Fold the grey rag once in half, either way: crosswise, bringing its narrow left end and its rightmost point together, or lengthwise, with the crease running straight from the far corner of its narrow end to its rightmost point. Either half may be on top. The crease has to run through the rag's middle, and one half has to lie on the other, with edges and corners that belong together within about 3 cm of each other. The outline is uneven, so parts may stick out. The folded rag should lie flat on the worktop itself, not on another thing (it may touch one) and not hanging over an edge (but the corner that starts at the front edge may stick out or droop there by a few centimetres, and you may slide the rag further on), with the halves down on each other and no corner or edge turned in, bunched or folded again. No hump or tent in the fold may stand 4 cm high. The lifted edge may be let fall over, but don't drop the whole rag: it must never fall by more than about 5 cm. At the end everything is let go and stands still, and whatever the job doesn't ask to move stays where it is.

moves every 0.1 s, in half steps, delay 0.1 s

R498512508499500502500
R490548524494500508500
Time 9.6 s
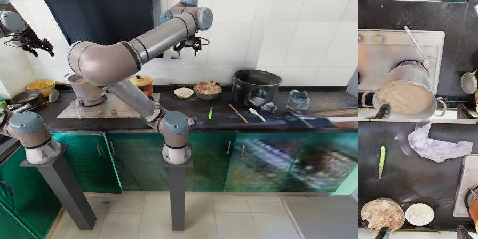C534 R510565510500588548400501498087 L305565507500588548400501498088

R474604550487502516500
R446674574481504524500
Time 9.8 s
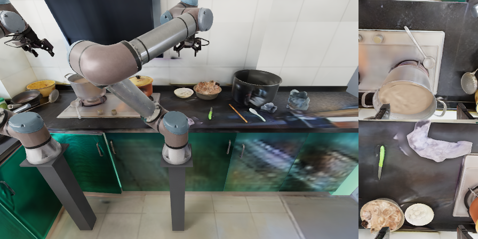C534 R509567511499588548400500498087 L305565507500588548400501498088

R409744586471506530500
R418708568476504526500
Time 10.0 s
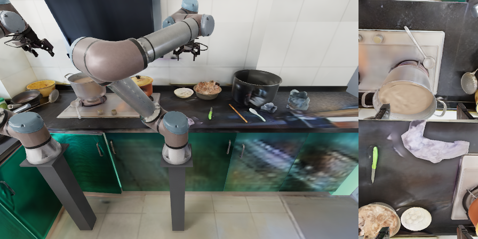C534 R506579516493590543400493499087 L305565507500588548400501498088

R380750555468504527500
R403688531475504519500
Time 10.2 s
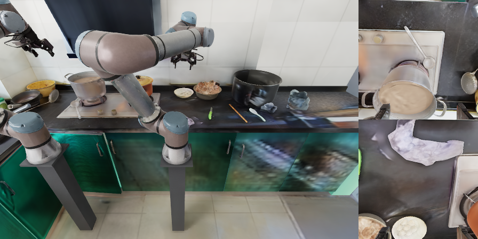C534 R502590520490591539401489500087 L305565507500588548400501498088

R366734512468504519500
R394680502476504512500
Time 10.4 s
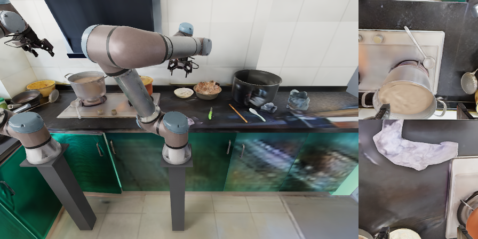C534 R495603523485593534401484501087 L305565507500588548400501498088

R355726475469506513500
R386672473475504510500
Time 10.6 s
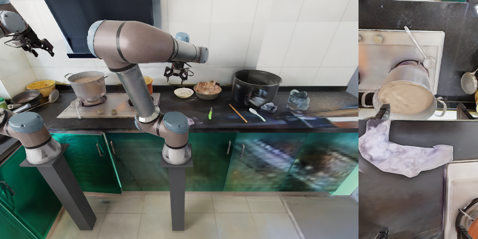C534 R486618523482594527402480504087 L305565507500588548400501498088

R356710440469506509500
R340726404463506506500
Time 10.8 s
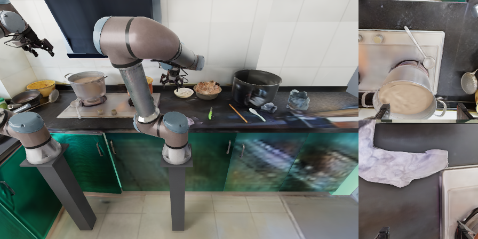C534 R478630521480596522403478506087 L305565507500588548400501498088

R371684414470504505500
R371682391470504502500
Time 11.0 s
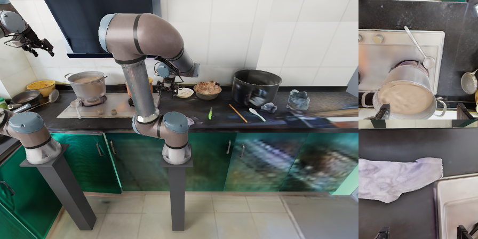C534 R471640517479596517403478508087 L305565507500588548400501498088

R389658387473504500500
R410628400476504499500
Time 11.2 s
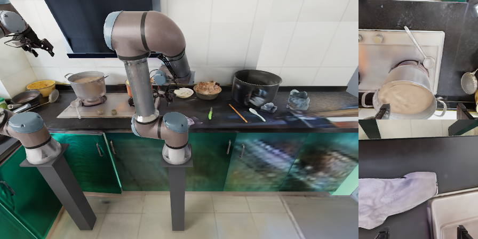C534 R464651512479597511403477510087 L305565507500588548400501498088

R437588425483502498500
R462554451489502499500
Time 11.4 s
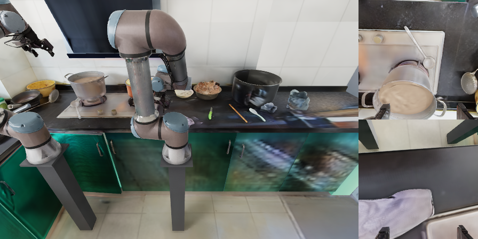C534 R456661504479598505403478513087 L305565507500588548400501498088

R481528472
R491514486
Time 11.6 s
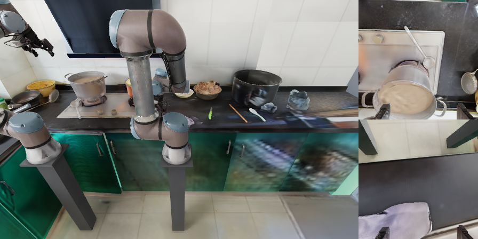C534 R455663502479598504403479513087 L305565507500588548400501498088

R496506494
R499504497
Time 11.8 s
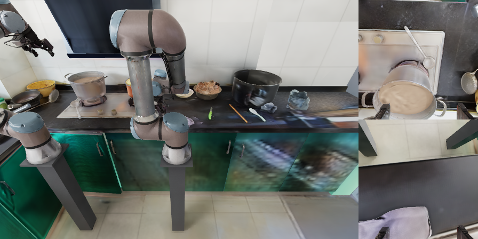C534 R454664501479598503403479514087 L305565507500588548400501498088

hold
hold
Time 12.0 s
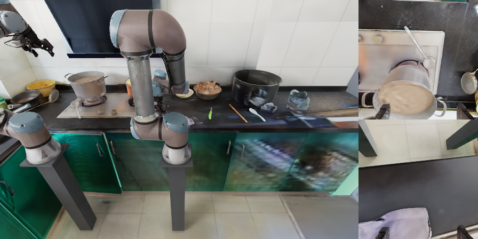C534 R454665501479598503403479514087 L305565507500588548400501498088

hold
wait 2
R500500500500500500460
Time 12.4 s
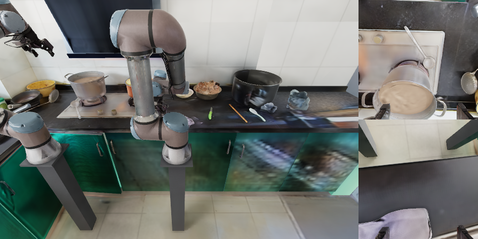C534 R454665500479598503403479514087 L305565507500588548400501498088

R498502499500500500460
R498504499500500500460
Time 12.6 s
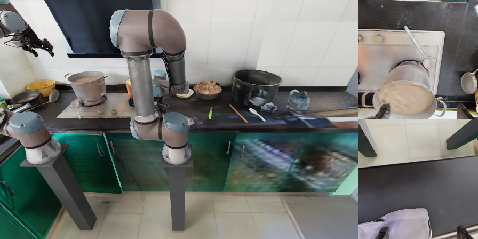C534 R454665500479598503403479514087 L305565507500588548400501498088

R498504499
R496506498500500500460
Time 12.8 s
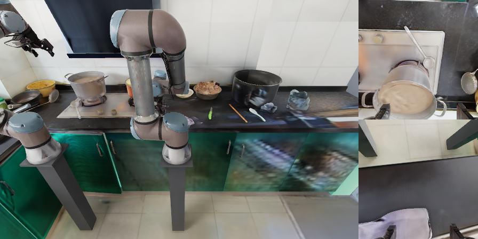C534 R454665500479598503403479514064 L305565507500588548400501498088

R496506500500500500468
R496506500500500500478
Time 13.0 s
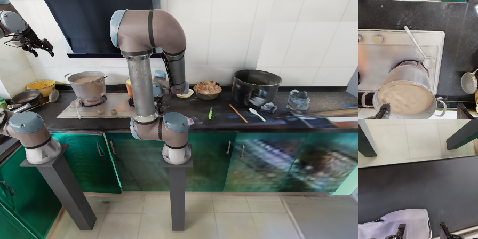C534 R454665500479598503403479514047 L305565507500588548400501498088

R496506500500500500478
R496506498500500500491
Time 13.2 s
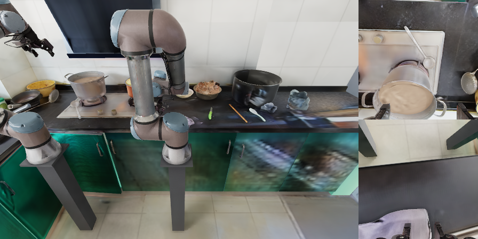C534 R454666500479598503403479514029 L305565507500588548400501498088

R496506498
R496506498
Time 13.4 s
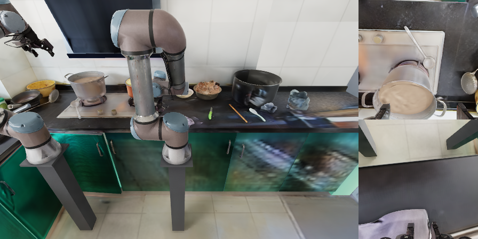C534 R453666500479598503403479514025 L305565507500588548400501498088

R498506499
R498506499
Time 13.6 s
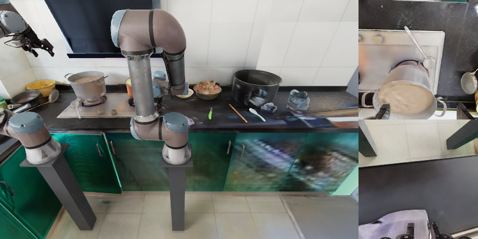C534 R453666500479598503403479514025 L305565507500588548400501498088

R498508499
R498508499
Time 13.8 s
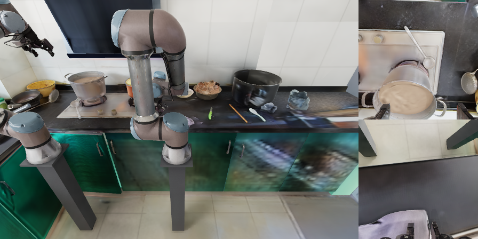C534 R453667500479598503403479514025 L305565507500588548400501498088

R498508499
R500506500
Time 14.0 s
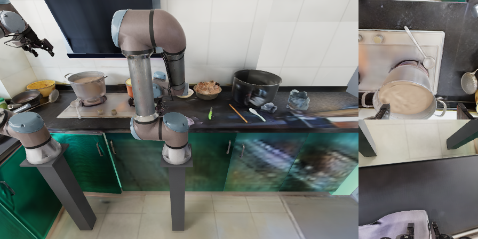C534 R453667500479598503403479514025 L305565507500588548400501498088

R500506500
R500506500
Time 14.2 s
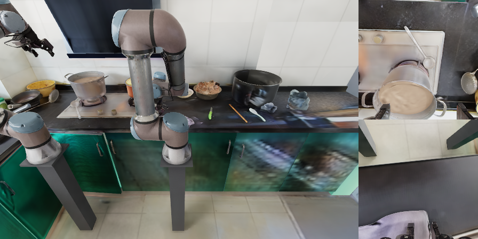C534 R453668500479598503403479514025 L305565507500588548400501498088

R500506500
R500506500
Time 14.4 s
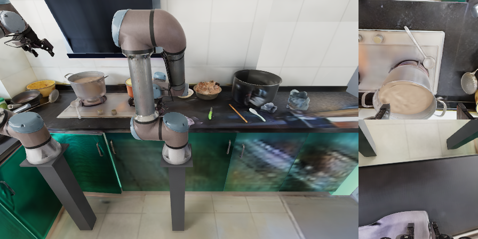C534 R453668500479598503403479514025 L305565507500588548400501498088

R500506500
R501506498
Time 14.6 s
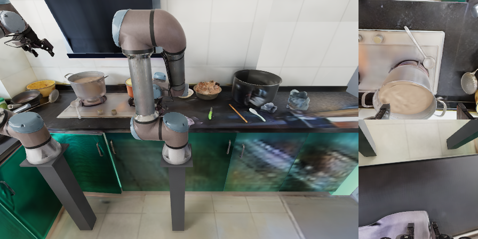C534 R453668500479598503403479514025 L305565507500588548400501498088

R500500500
hold
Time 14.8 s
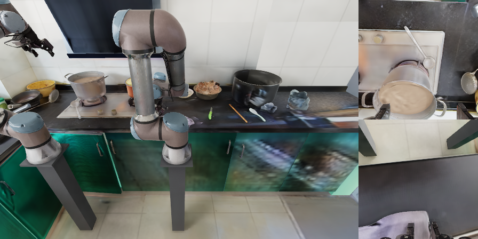C534 R453668500479598503403479514025 L305565507500588548400501498088

hold
R500496500
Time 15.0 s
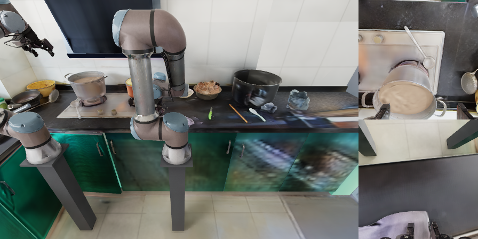C534 R453668501479598503403479514025 L305565507500588548400501498088

R500494500
R500492500
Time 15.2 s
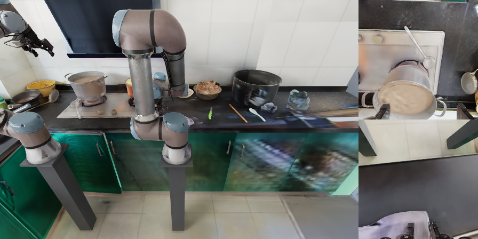C534 R453668500479598503403479514025 L305565507500588548400501498088

R500494500
R502494501501500494489
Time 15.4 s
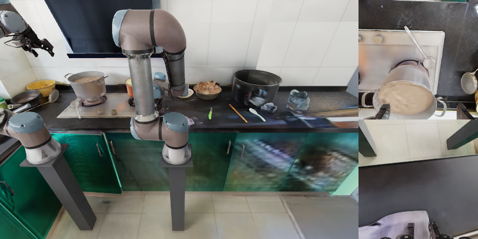C534 R453668500479598502403479514025 L305565507500588548400501498088

R504496502499500488489
R504498500498500481475
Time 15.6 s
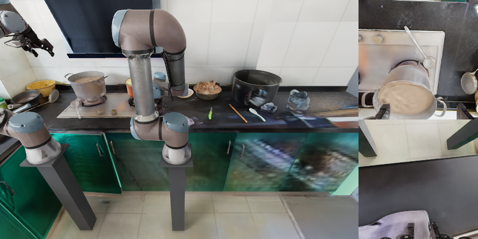C534 R453668500480598502403480514025 L305565507500588548400501498088

R504498500497500476475
R504500500498500479485
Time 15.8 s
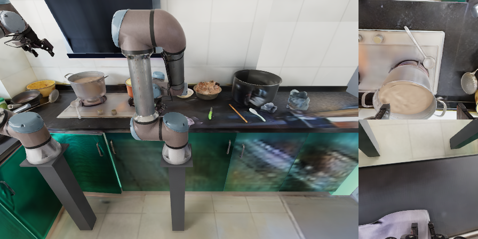C534 R453668500483599502402483514014 L305565507500588548400501498088

R502500501497500485486
R502498501498500490492
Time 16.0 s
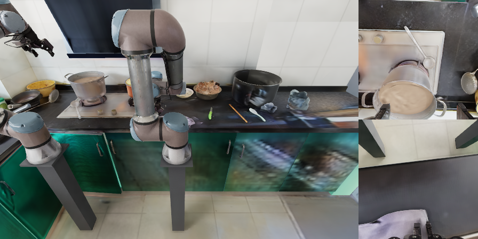C534 R454668500489599501402489514008 L305565507500588548400501498088

R500498500500500496492
R500498500499500497492
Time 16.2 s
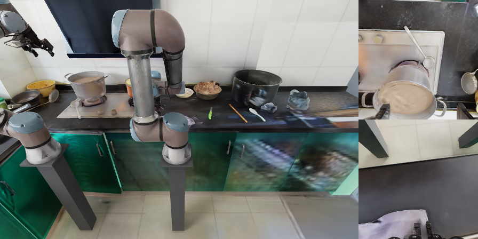C534 R454668500490600501401490514008 L305565507500588548400501498088

hold
hold
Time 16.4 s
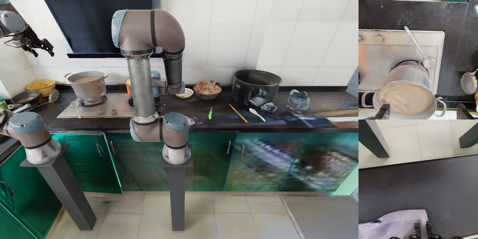C534 R454668500491600501401491514008 L305565507500588548400501498088

hold
hold
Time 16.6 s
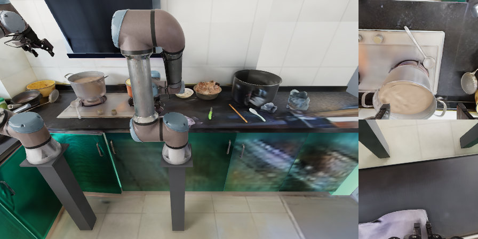C534 R454667500491600501401491514008 L305565507500588548400501498088

hold
hold
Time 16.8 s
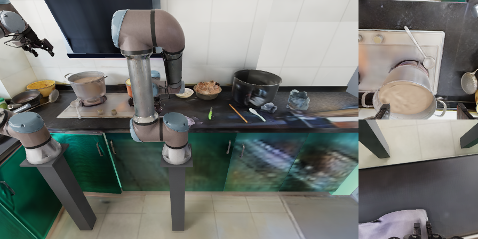C534 R454667500492600501401492514008 L305565507500588548400501498088

hold
R502468501501498503492
R504434500502496505492
R521392499503490515492
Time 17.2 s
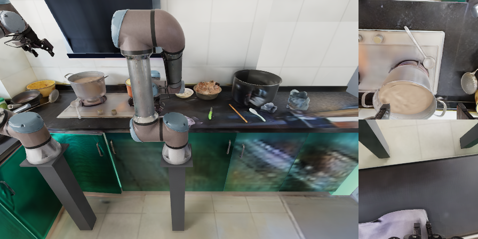C534 R454666500491600501401491514008 L305565507500588548400501498088

R535360498503484524492
R562346498504484531492
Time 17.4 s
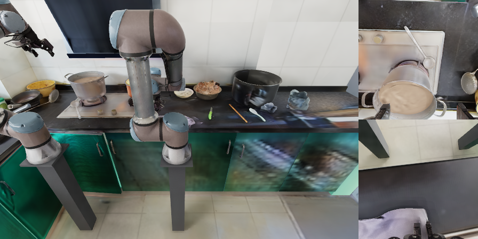C534 R455661500489599501401489512008 L305565507500588548400501498088

R583340495504486536492
R572378496504490527492
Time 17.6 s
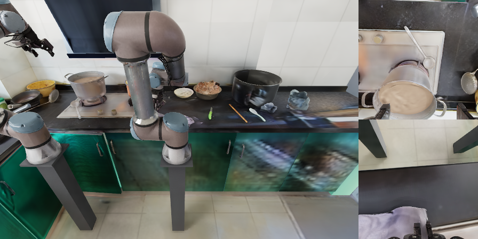C534 R458652500483598501402483508008 L305565507500588548400501498088

R591390493503494529492
R609402493503496529492
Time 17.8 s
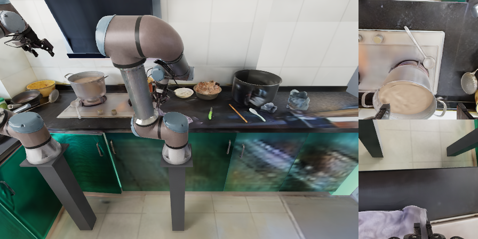C534 R463643500476597501403476506008 L305565507500588548400501498088

R602424494502498526492
R590444495501500521492
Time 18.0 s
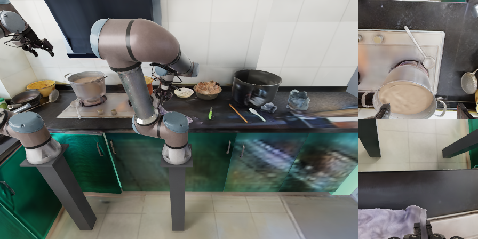C534 R471636500469595501405469505008 L305565507500588548400501498088

R574464495501500516492
R561476495501500512492
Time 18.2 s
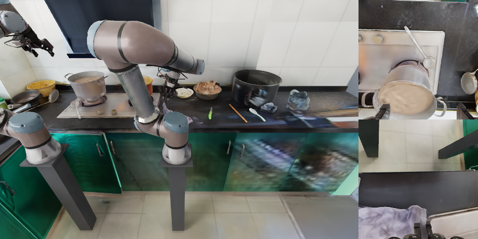C534 R475634499466594501406466505008 L305565507500588548400501498088

R555484497502500510492
R551486497502500510492
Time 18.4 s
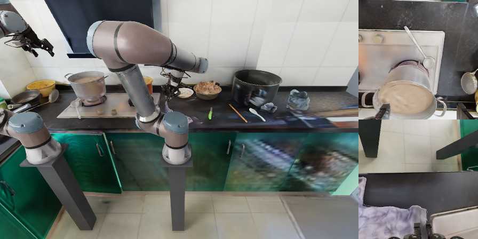C534 R479632499463593501407463505008 L305565507500588548400501498088

R550488499502500510492
R548490498502500510492
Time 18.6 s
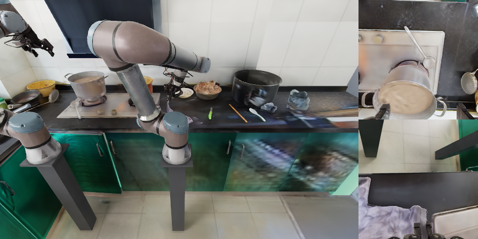C534 R482631499462592502408462504008 L305565507500588548400501498088

R548494498500500509492
R548498498500500509492
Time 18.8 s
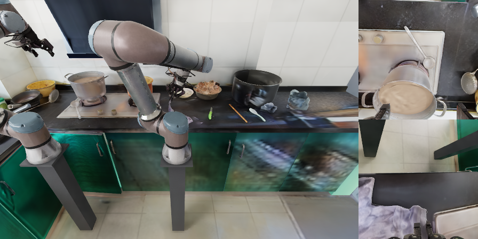C534 R485630499460592502409460504008 L305565507500588548400501498088

R548502498500500509492
R548504498500500509492
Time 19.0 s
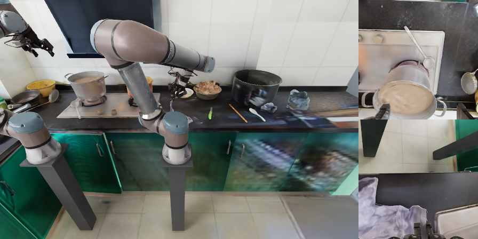C534 R488630499458591502409458504008 L305565507500588548400501498088

R548506498502500510492
R548506498502500510492
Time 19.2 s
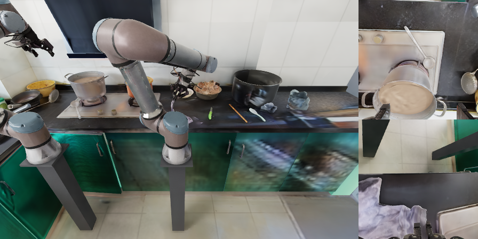C534 R490630499456590502410456504008 L305565507500588548400501498088

R548506498502500510492
R548506498500500509492
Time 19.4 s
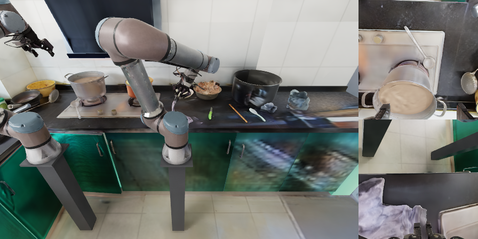C534 R494631498454589502411454504008 L305565507500588548400501498088

R546510499500500509492
R546514499500500509492
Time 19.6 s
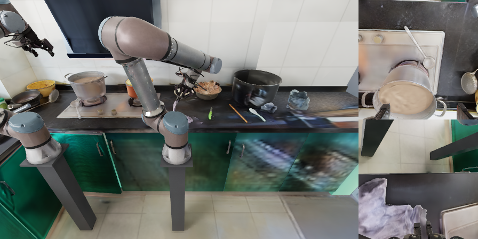C534 R496631498453588502412453504008 L305565507500588548400501498088

R546518499500500509492
R546520499500500509492
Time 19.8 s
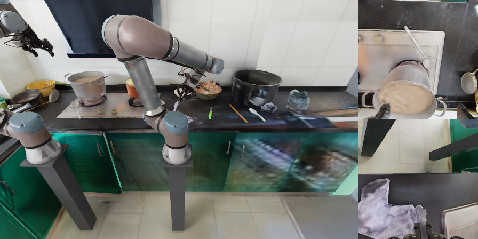C534 R499632498451587502413451504008 L305565507500588548400501498088

R546520499500500509492
R544520498500500509492
